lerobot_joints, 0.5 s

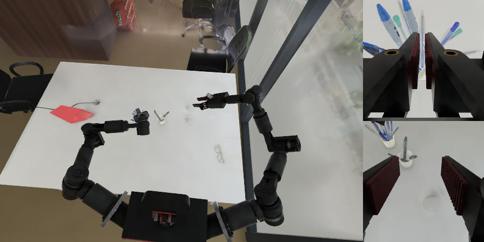R joints -37 47 85 -90 83 84 -17, 609 -88 362, 31 68 -67, 91 -43 -1, 47. L joints 23 64 -31 -92 -37 105 -111, 598 318 141, 50 30 -81, 58 -82 5, 5. Camera -91 -42 1367, 48 3 -88, 10 -99 2
{"right_j1.pos": -37.5, "right_j2.pos": 47.2, "right_j3.pos": 85.2, "right_j4.pos": -90.1, "right_j5.pos": 82.8, "right_j6.pos": 84.1, "right_j7.pos": -16.8, "right_grip.pos": 55, "left_j1.pos": 23.4, "left_j2.pos": 63.5, "left_j3.pos": -30.7, "left_j4.pos": -92.4, "left_j5.pos": -37.0, "left_j6.pos": 105.1, "left_j7.pos": -111.1, "left_grip.pos": 6}

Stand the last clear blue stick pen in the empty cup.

{"right_j1.pos": -36.8, "right_j2.pos": 47.3, "right_j3.pos": 85.0, "right_j4.pos": -89.2, "right_j5.pos": 82.8, "right_j6.pos": 84.5, "right_j7.pos": -17.2, "right_grip.pos": 57, "left_j1.pos": 23.7, "left_j2.pos": 63.9, "left_j3.pos": -30.3, "left_j4.pos": -91.8, "left_j5.pos": -36.6, "left_j6.pos": 104.8, "left_j7.pos": -111.2, "left_grip.pos": 0}
